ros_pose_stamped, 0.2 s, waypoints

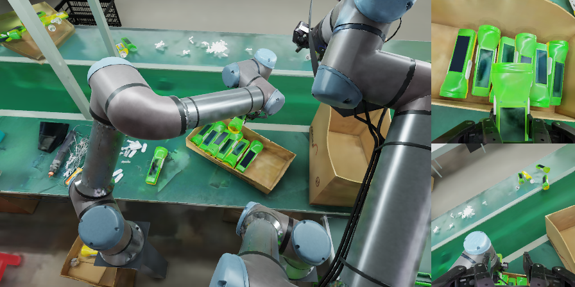R 397 -249 553, 65 1 -76, -38 -87 -33, 49. L 518 -108 136, -5 18 -98, 40 90 15, 40. Camera -176 -35 936, 57 3 -82, 7 -100 1
right_pose: {position: {x: 0.3974, y: -0.2487, z: 0.5525}, orientation: {x: -0.907, y: 0.243, z: -0.332, w: 0.092}}
right_gripper: {position: 0.0493}
left_pose: {position: {x: 0.5183, y: -0.1076, z: 0.1359}, orientation: {x: -0.202, y: -0.975, z: -0.084, w: 0.043}}
left_gripper: {position: 0.0398}

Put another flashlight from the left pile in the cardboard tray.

right_gripper: {position: 0.0491}
left_pose: {position: {x: 0.4150, y: -0.1745, z: 0.1389}, orientation: {x: -0.235, y: -0.966, z: -0.102, w: 0.027}}
left_gripper: {position: 0.0000}
